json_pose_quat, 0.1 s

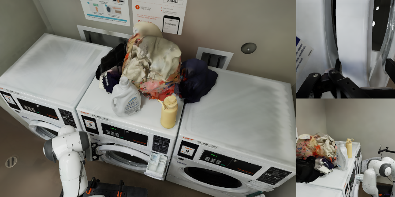R 454 100 -444, 45 -65 -61, -89 -23 -41, 72. Camera -42 -334 1077, 57 5 -82, 9 -100 0
{"arm": {"position": [0.454, 0.100, -0.444], "rotation": [0.094, 0.654, -0.615, 0.430], "gripper": 0.072}}

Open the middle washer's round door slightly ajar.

{"arm": {"position": [0.408, 0.103, -0.441], "rotation": [0.139, 0.668, -0.623, 0.383]}}
